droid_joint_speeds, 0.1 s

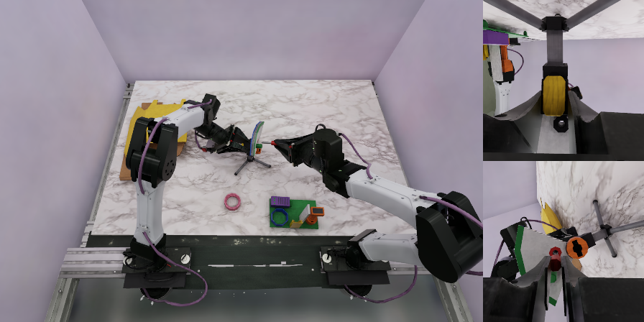R joints 29 75 34 15 0 93, 333 -84 165, 79 42 -45, -42 -16 -89, 14. L joints -19 126 92 -51 51 -94, 355 20 102, -21 -76 -61, 96 -28 2, 26. Camera -107 49 848, 48 -1 -88, -1 -100 0

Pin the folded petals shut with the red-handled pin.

[0.03, 0.10, 0.07, 0.03, 0.03, 0.01, 1.00, 0.00, 0.00, 0.00, 0.00, 0.00, 0.00, 1.00]
